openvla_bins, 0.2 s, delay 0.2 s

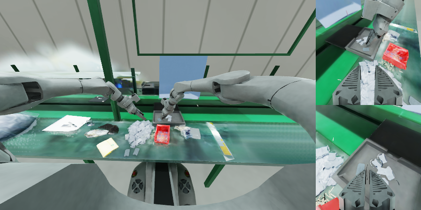R 49 127 858, -24 61 76, 83 -28 48, 14. L -122 98 744, 53 58 62, 42 45 -78, 54. Base. Camera 575, 0 -87 -50

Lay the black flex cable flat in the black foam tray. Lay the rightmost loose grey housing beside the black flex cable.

134 108 106 128 127 128 88 128 128 128 128 128 128 119 128 128 128
